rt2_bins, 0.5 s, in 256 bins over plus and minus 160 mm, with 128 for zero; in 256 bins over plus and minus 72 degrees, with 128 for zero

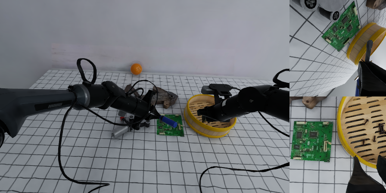R 347 -233 113, 41 2 -91, 2 -100 -1, 30. L 347 -26 120, 24 -71 -67, 64 -40 65, 5. Camera 23 30 512, 74 -2 -68, 1 -100 4

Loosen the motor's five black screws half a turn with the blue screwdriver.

0 80 191 151 134 77 167 146 128 128 128 128 128 128 255
